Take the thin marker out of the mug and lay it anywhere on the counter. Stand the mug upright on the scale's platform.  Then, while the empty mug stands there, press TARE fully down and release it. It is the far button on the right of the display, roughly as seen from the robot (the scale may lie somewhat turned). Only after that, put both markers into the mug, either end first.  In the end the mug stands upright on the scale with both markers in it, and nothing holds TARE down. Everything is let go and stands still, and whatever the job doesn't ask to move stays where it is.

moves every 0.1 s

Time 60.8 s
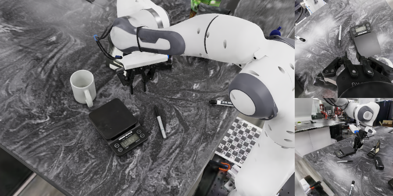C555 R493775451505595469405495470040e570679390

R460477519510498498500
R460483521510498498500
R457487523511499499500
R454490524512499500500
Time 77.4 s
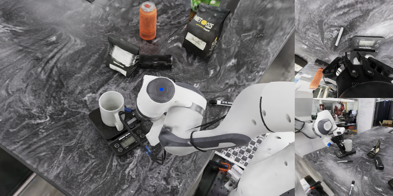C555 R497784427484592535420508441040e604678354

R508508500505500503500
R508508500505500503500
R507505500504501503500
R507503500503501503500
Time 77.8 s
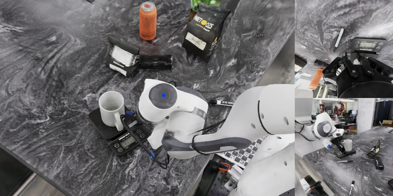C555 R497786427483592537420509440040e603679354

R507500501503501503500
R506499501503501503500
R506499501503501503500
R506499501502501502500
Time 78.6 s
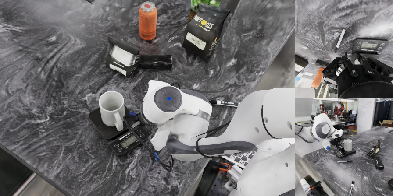C555 R499786427482590539420509441040e605679352

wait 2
R498501500
R498501500
R498501500
R498501500
R498501500
R498501500
R498508499
R498513499
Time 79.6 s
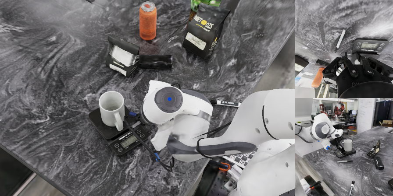C555 R499786427482590539420509441040e605680351

R498516498
R499515499
R499514499
R500512500
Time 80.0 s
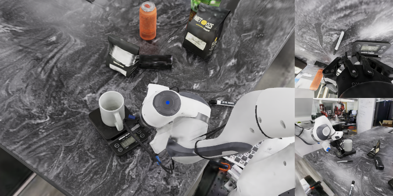C555 R499790427482590539420509441040e602679353

R500510500
R501510500
R501510500
R501509500
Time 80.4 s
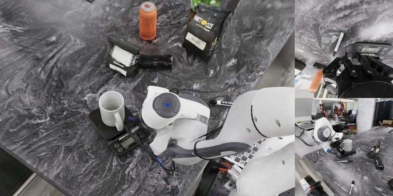C555 R498792427482590539420509441040e600678353

R500507500
R501505500
R501505500
R501505500
R501505500
R502505499
R502505499
R502505499
R502505499
R502505499
R502505499
R502505499
R502505499
R504491498
R507477497
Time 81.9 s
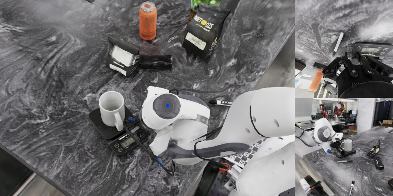C555 R498793427482590539420509441040e600678353

R518473501496496495500
R530471505492492490500
R539475509489488486500
R543481511486486484500
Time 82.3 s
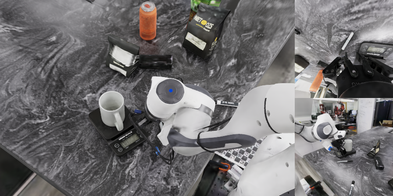C555 R507788431488593534424513436040e607679354

R544486511484485483500
R543489511483485483500
R542490511483484483500
R541491511482484483500
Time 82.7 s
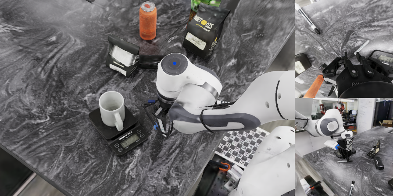C555 R521786437502598521435517426040e610679357

R527493505486488487500
R526493507486488487500
R530494509485487485500
R537493513484486483500
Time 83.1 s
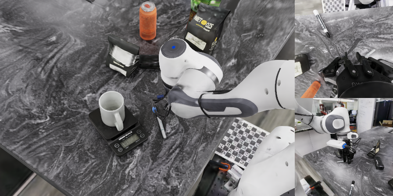C555 R531785440514599510446516417040e608678360

R541492518483485482500
R542492520483485481500
R543491521483485481500
R540491520484486482500
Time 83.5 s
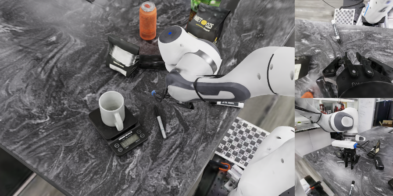C555 R544785445530595500460513409040e602677366

R536491518485487484500
R530491515486489486500
R520492510489492490500
R516491508491493492500
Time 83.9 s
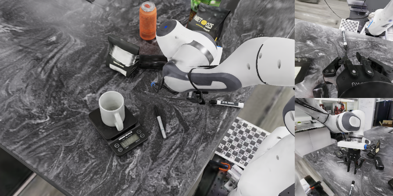C555 R552785450542590494470508405040e597676371

R515491507492494493500
R515490506492494493500
R515490505492495494500
R513490505493496494500
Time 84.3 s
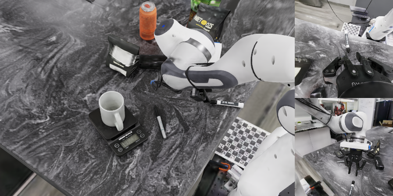C555 R556785451547588493474506404040e594675373

R512491504493496495500
R512491504493496495500
R512491504493496495500
R509490503494497496500
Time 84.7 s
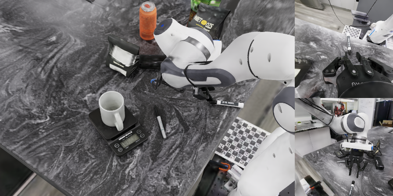C555 R559785453552585491478504403040e593675375

R506490501495498497500
R504490500496499498500
R504491499496499499500
R503491499496499499500
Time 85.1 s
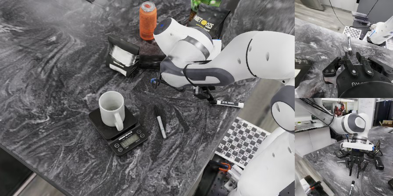C555 R559785453553585491478503402040e592675375

R503491499496499499500
R502492499497499499500
R500495499
R499498498
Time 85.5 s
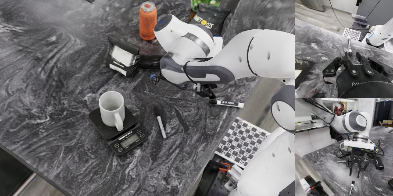C555 R561782454554584489479501402040e592675376

R498500498
R498501498
R498501498
hold
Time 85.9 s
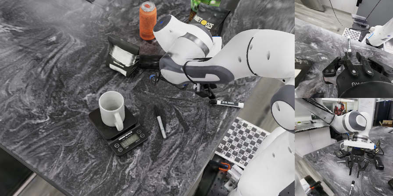C555 R560782453554584489480500402040e592675376

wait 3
R505510498500499501500
R509518497500497501500
R511520497500496501500
R510524498501495501500
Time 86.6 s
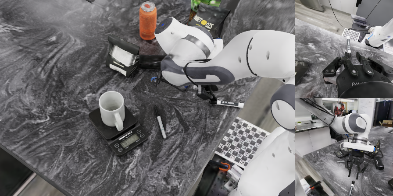C555 R562785452554583488480499402040e592675376

R509524500502495501500
R509523501502496501500
R507519502502496502500
R506517503503497502500
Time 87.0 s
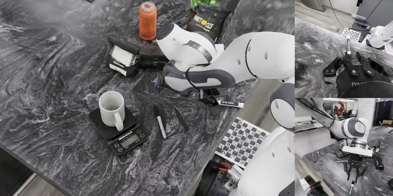C555 R564789451555583488481498402040e592675377

R505516504503497502500
R505516504503497502500
R505516504503497501500
R505517503503497501500
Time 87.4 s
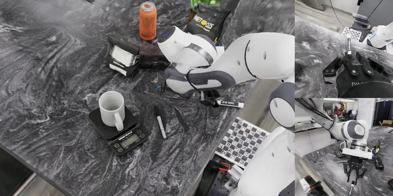C555 R564792451554583488482498402040e592675377

R505514503503498501500
R504512504503498501500
R504509504503498502500
R503507504503498502500
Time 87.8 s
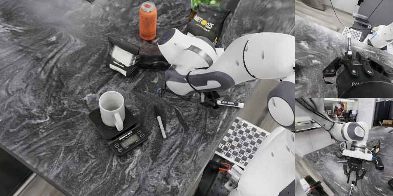C555 R565794451555583488483498402040e591675378

R503507504503498502500
R503507504503498502500
R503505503503499501500
R503503501
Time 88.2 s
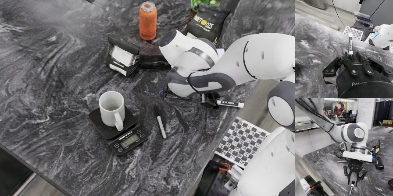C555 R566796452554583490484499401040e591675378

hold
hold
R499497499
R499497499
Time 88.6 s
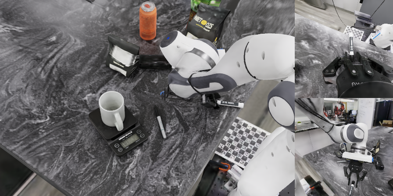C555 R566796452554584491484500401040e591675377

R499498499
hold
hold
hold
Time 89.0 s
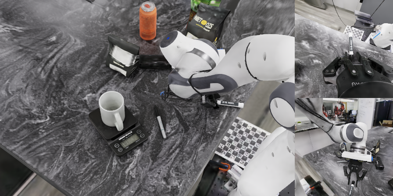C555 R566795452554584492484501401040e592675377

hold
hold
R500500500499500500460
R500500500499500500460
R500500500499500500464
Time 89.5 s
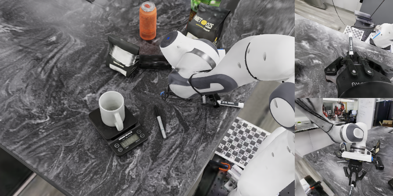C555 R566795452554584492484501401023e592675377

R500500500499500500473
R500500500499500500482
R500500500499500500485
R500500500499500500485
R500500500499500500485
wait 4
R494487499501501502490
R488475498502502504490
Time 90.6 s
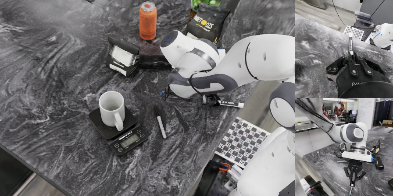C555 R565795452553584492484501401015e592675376

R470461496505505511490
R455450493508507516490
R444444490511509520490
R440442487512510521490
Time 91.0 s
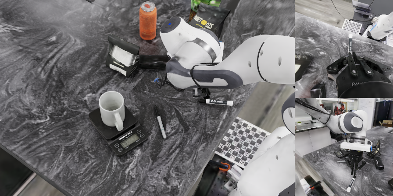C555 R553783452539592495477504403006e598676371

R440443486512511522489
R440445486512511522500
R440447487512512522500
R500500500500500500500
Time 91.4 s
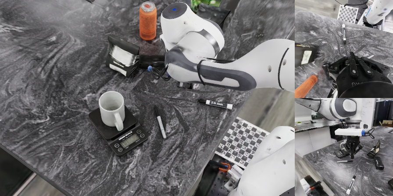C555 R538769449521598502468508406000e606677364

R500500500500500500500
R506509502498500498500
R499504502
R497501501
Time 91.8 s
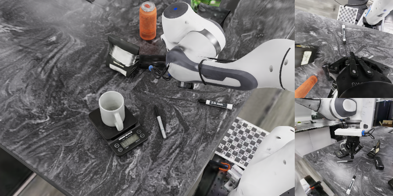C555 R538768449520598501468508406000e607677364

R497501501
R501505503499499497540
R505510504497499493540
R512517507494498488536
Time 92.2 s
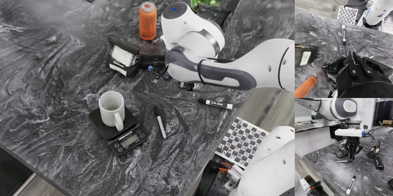C555 R539770449523597500468507405016e605677365

R518522510492497484528
R519522513492497482519
R518520514492497482511
R515516513493497484500
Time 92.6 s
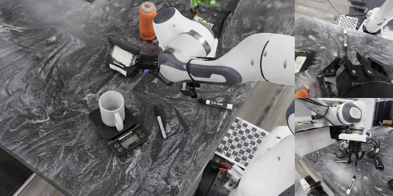C555 R545777450536593493472504404040e597676371

R510509511495498488500
R508506510496498490500
R508503509497498492500
R509503509497498492500
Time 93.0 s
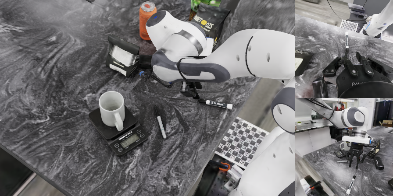C555 R547780451544589490473502404040e592675375

R509503508497498492500
R509504508497499492500
R508504508497499492500
R507503508498499493500
